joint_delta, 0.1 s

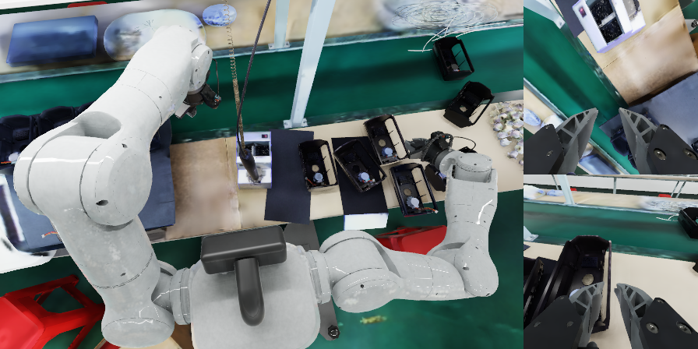R joints -122 -25 120 -66 46 16 44, 379 -632 91, 75 10 -65, 14 -99 1, 21. L joints 120 97 -106 -82 -69 -12 -57, 493 102 309, 19 10 -98, -80 59 -10, 33. Camera 36 -24 965, 32 -5 -95, -14 -99 0

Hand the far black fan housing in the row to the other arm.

R668500329570507456478501 L500500500500500500500501
